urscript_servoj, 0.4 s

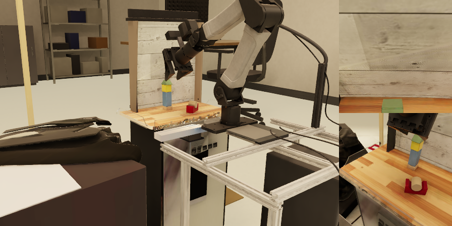R joints 0 61 33 -3 -1 0, 323 2 134, 85 1 -52, 2 -100 0, 55. Camera -720 754 324, 79 -56 -25, -58 -82 1
servoj([0.0030, 1.0669, 0.5796, -0.0574, -0.0100, -0.0074])
rq_move(65)

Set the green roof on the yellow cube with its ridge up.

servoj([-0.0195, 1.0600, 0.5075, -0.1425, -0.0262, -0.0233])
rq_move(66)
